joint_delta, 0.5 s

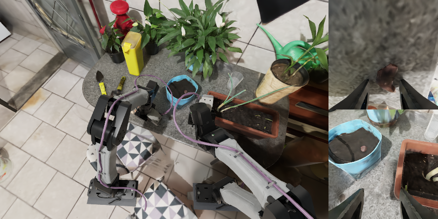R joints 29 69 39 -12 28 22, 331 -138 180, 81 -9 -58, -11 -99 1, 42. L joints -19 120 78 -46 -7 98, 365 126 14, 6 11 -99, -89 46 0, 35. Camera -15 14 832, 46 1 -89, 4 -100 1

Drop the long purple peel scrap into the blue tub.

R500500500500500500499 L501499499500501500485
